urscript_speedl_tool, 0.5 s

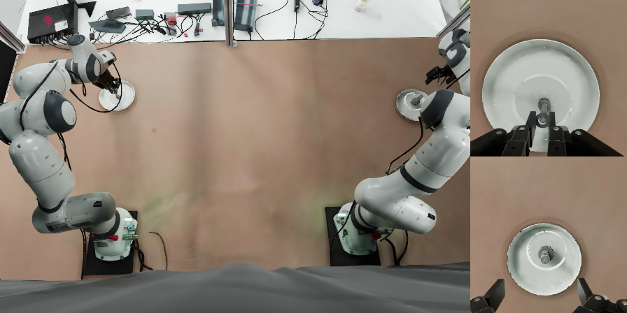R 913 1125 743, 0 100 0, 100 0 3, 87. L -612 1230 774, 1 100 -1, 100 -1 3, 19. Camera 1309, 0 95 33, 100 1 0

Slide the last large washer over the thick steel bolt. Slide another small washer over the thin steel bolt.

speedl(in_tool([0.000, 0.000, 0.000, 0.00, 0.00, 0.00]), a=5) # right
rq_move(1) # right
speedl(in_tool([0.000, 0.000, 0.000, 0.00, 0.00, 0.00]), a=5) # left
rq_move(255) # left
